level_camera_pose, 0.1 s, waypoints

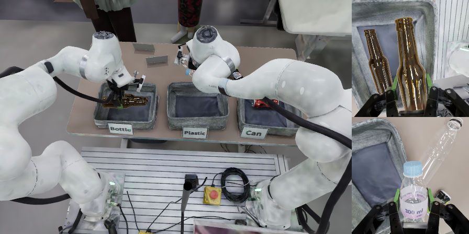R 110 882 653, 4 97 24, 27 -24 93, 54. L -250 917 528, -1 98 -21, -4 -21 -98, 54. Camera 1046, 0 90 44, 100 0 0
R528721413504597524527476593054 L437729382499598479496479402054

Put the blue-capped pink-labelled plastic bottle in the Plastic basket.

R524722401501595530505470595028 L437729382499598479496479402035
